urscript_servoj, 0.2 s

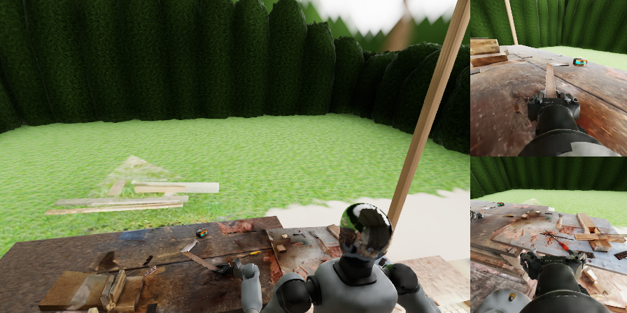R joints -122 72 70 135 21 -32 -37, 295 -331 127, 77 24 -59, 28 -96 -3, 102. L joints 64 -64 -19 -86 -48 9 -61, 560 501 11, 58 69 -43, 76 -65 -1, 37. Camera -537 530 1299, 91 -14 -39, -15 -99 0
servoj([-2.1246, 1.2575, 1.2235, 2.3517, 0.3662, -0.5603, -0.6508]) # right
rq_move(0) # right
servoj([1.1112, -1.1237, -0.3323, -1.4970, -0.8446, 0.1575, -1.0638]) # left
rq_move(162) # left

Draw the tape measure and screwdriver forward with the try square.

servoj([1.0525, -1.1210, -0.3486, -1.4214, -0.8380, 0.1675, -1.0176]) # left
rq_move(255) # left
